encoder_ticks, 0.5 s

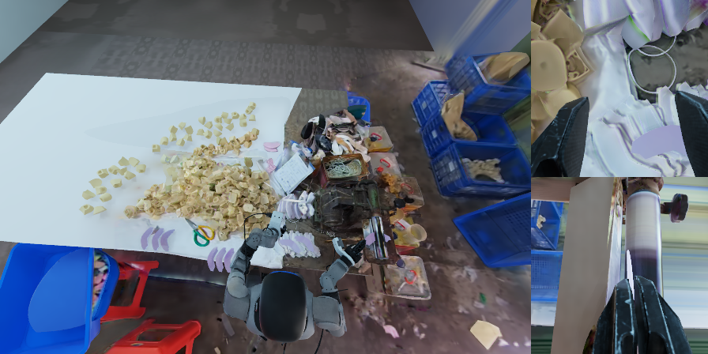R joints 9 -20 6 -29 -89 55 18, 246 -348 220, 71 -71 4, 2 7 100, 1. L joints -42 13 -18 -9 -99 69 80, 315 4 128, 56 -27 -78, -25 -96 14, 48. Camera 56 53 1109, 46 3 -89, 8 -100 0
2150,1825,2120,1722,1030,2674,2257,1,1572,2194,1848,1949,922,2838,2957,48

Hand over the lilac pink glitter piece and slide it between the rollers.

2146,1831,2130,1721,1014,2683,2260,20,1572,2194,1848,1949,922,2838,2957,49
